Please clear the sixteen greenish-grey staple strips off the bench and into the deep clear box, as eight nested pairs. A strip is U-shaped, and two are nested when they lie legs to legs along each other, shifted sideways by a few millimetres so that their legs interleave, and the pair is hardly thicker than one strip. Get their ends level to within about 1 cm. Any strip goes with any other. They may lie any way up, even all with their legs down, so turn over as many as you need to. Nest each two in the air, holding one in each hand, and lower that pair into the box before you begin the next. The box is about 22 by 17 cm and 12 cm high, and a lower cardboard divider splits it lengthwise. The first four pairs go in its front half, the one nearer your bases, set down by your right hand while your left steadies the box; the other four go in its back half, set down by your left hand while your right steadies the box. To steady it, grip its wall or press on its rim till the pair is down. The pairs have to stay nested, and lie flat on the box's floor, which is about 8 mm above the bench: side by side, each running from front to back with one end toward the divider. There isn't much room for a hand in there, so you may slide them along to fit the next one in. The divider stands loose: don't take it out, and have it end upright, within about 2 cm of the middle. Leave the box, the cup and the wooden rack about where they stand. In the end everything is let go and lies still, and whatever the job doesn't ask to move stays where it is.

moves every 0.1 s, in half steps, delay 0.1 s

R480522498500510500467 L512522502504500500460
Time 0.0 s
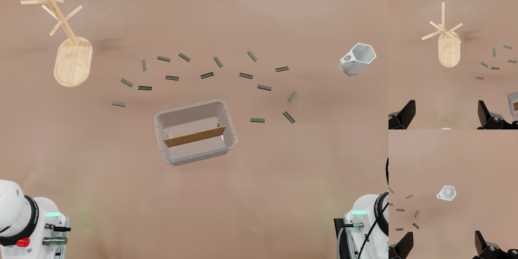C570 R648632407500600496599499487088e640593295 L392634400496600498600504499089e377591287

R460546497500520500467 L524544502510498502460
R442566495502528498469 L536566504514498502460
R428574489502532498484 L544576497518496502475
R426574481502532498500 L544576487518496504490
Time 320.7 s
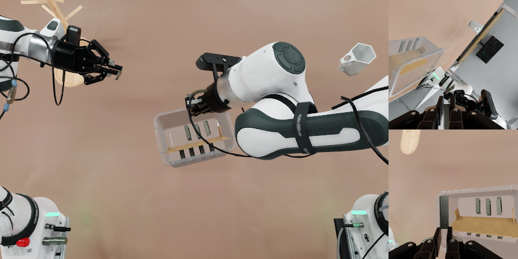C570 R495699334450586508586548520013e619592280 L446694365596520482527425560013e383594295

R396480491494516512490 L496458486520502468490e518506512
R404484493496514512490 L496464488518502470490e522508514
R398482493496514512490 L496468488518500470490
R394480491496514512490 L500472486520500470490
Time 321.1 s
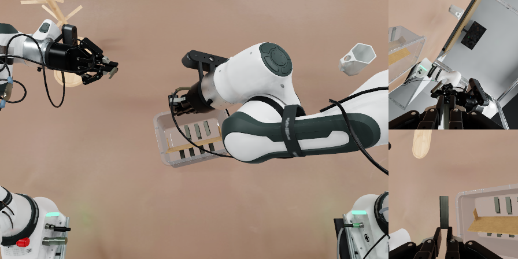C570 R484693332445583509583553514013e615593282 L445685362598504482513416553013e382594295

R402482493496512512490 L502480488518500474490
R398480491494512512490 L500480488518498472490
R394480491494512514490 L498478488518496470490
R402484493496512512490 L498482490516496472490
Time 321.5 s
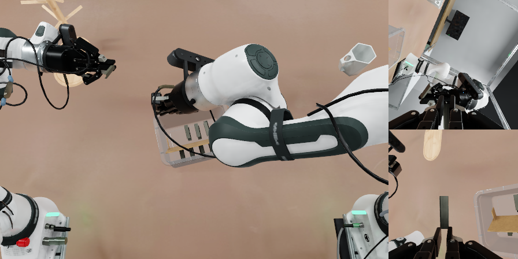C570 R474688330441580509581558509013e611595283 L446678360598490482499411545013e383595296

R396482491496512512490 L498482488516496472490
R392482491494514514490 L500480486516496470490
R400484495494514512490 L500484488516496474490
R398482495496512512490 L500482486516494472490
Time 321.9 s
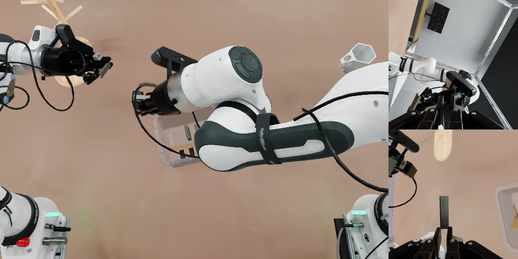C570 R462682328436576510577564504013e606597285 L445671357595475483483409537013e384595298

R394480495496512514490 L500478486516492470490e542520533
R402484495496512512490 L500480486514492472490e540520531
R396482493496512514490 L500482484514492470490
R392482493494512514490 L502482482514490470490
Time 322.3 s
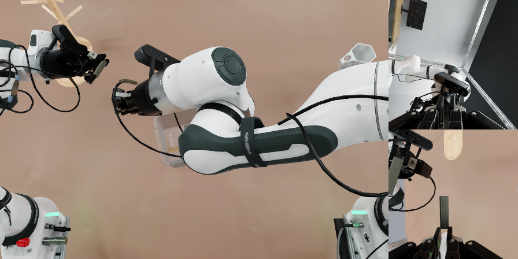C570 R452677326432573511573568499013e601600285 L444664355591461483467410529013e386597300

R398484495496512512490 L504486484512492474490
R398480495496512512490 L502486482512490474490
R404480495496512512490 L498488480510490474490
R410482495496510512490 L494488482510490476490
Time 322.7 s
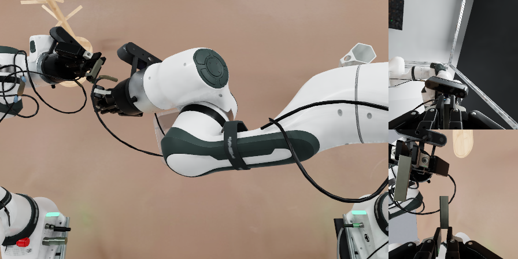C570 R441671325428569511569572494013e595603286 L444658352584449484452415521013e389598302

R424490495498508510490 L494498486506492480490
R446490501498508506490 L486508488504492486490
R464490506500506504490 L482518490502494490490
R476488508500506504490 L480522490500494492490
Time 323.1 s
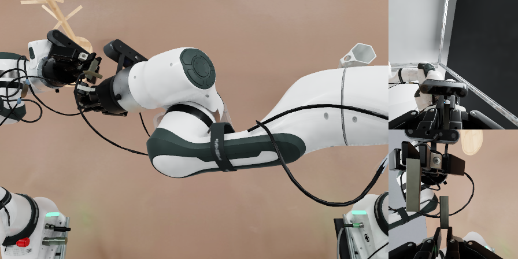C570 R434667324425565512565576491013e591606286 L442654349579441485443419515013e390599303

R482490506 L480524490500496494490
R486494504 L484526488500498494490
R490494502 L486526486
R492494502498506500490 L486526484500502496490
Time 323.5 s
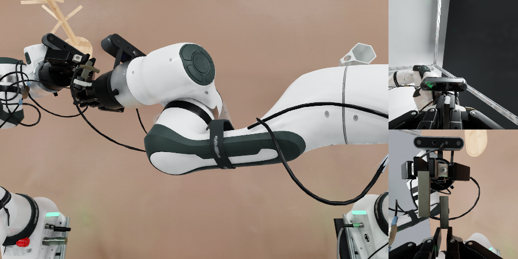C570 R432663325424564512563577491013e590606286 L439654348577437487438422512013e391600305

R496494502498506500490 L486526482502502498490
R498496500 L488526484
L492526484
R498504496 L496524484
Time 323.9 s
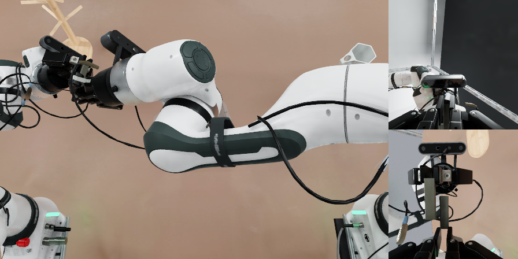C570 R432662326423563513562578490013e591606286 L438655348576436488436423510013e393601307

R498506494 L498524484498506502490
R496508494 L498522484498506502490
R496508494 L498520490
R496506494 L498516494
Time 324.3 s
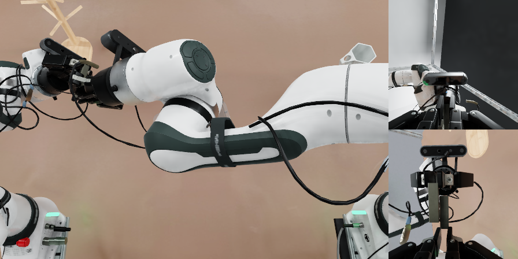C570 R432661326424563513562577489013e591606285 L437656346576436487437423511013e393602308

R496504496 L500508498
R496504500
R498504502
R498502504 L502496502
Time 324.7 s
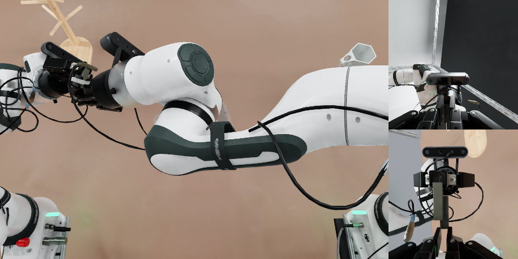C570 R432662325424564514563577488013e590606285 L437658346576436488437423512013e394603309

R496502502 L502496502
R496502502
R496502500
R496502500
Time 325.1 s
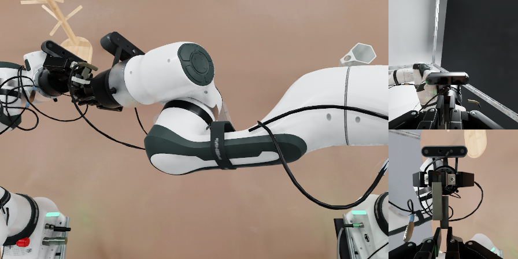C570 R432662326424564514563577489013e590606285 L437658346576436487437423512013e394603309

R496502500
R496502500
R496502500
hold
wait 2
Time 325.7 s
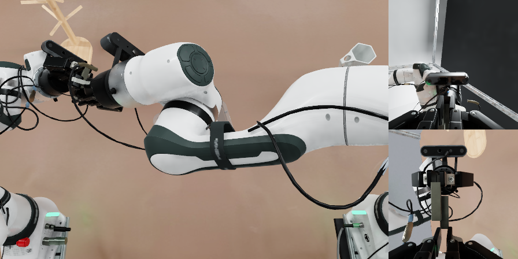C570 R432662326425564514563577489013e590606285 L437658346576436486437423512013e394603309

hold
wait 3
L496504494
L490508492
L490510492
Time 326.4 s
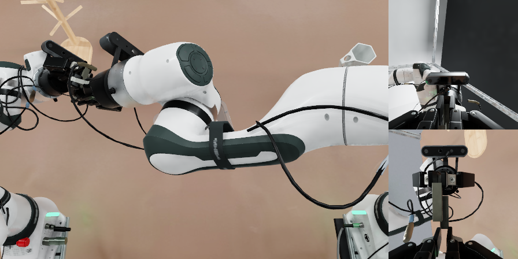C570 R432662326424564514563577489013e590606285 L437658345576436486437423512013e394603309

L484510492
L482512490
L480512490
L482512492
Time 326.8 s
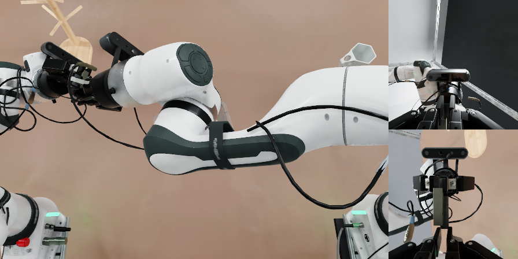C570 R432662326424564514563577489013e590606285 L436659344576437485438423513013e394603310

L486514496
L490514498
L492514498
L492512500
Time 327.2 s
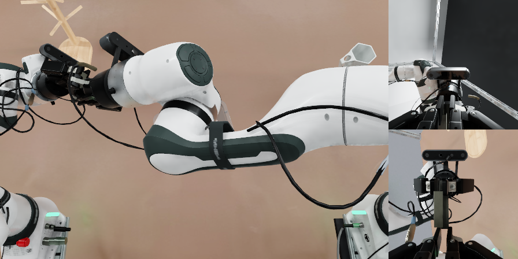C570 R432662326424564514563577489013e590606285 L435659343576437485438423513013e394604310

L492510500
L492508500
L492508500
L492508500
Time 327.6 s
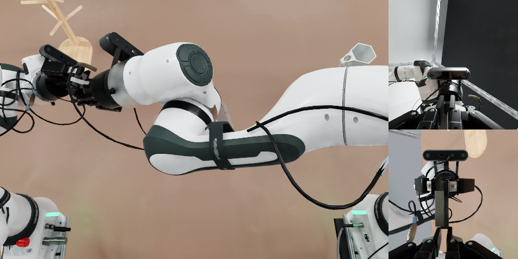C570 R432662326424564514563577489013e590606285 L435660343576436485438423512013e395604311

L494506500
L496504500
hold
hold
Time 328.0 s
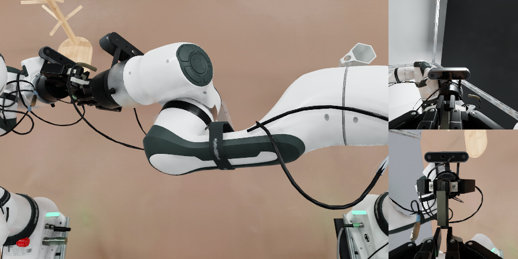C570 R432662326424564514563577489013e590606285 L434661343576436487437423512013e396605312

hold
hold
L500498500502500500519
L500498500502500500519
L500498500502500500519
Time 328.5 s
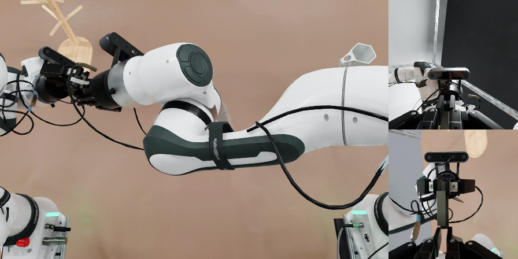C570 R432662326424564514563577489013e590606285 L434661343576436487437423512017e396605312

L500498500502500500511
hold
hold
L502498500
L502498500
L502498500
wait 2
L502498486
L502498476
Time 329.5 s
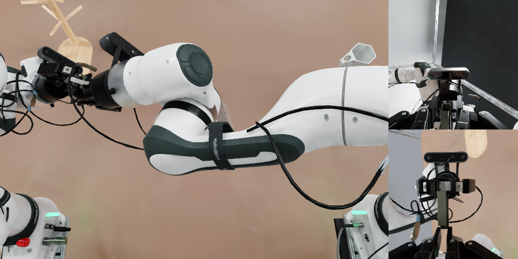C570 R432662326424564514563577489013e590606285 L434661343576436487437423511032e396605312

L500498468500500502500
L502496474
L502494474
L502494474
